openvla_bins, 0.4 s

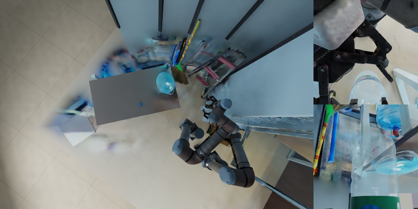R 502 28 1263, -52 -73 44, -83 56 -6, 87. L 502 27 1197, 1 10 99, -100 -10 2, 28. Camera 1488, 0 -10 -99

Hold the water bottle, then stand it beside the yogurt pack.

129 128 128 128 128 128 56 128 128 128 128 128 128 1
